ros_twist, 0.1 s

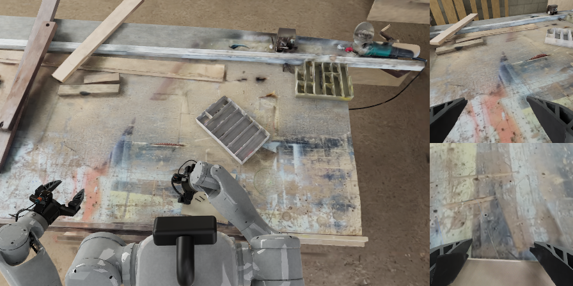R 292 49 16, 8 43 -90, 98 -19 0, 79. L 258 412 177, 77 -28 -57, -36 -93 -3, 79. Camera -27 -46 1275, 37 -2 -93, -2 -100 2

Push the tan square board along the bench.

right_twist: {linear: {x: -0.001, y: -0.002, z: -0.014}, angular: {x: 0.00, y: 0.00, z: 0.00}}
right_gripper: {position: 0.079}
left_twist: {linear: {x: 0.000, y: 0.000, z: 0.000}, angular: {x: 0.00, y: 0.00, z: 0.00}}
left_gripper: {position: 0.079}
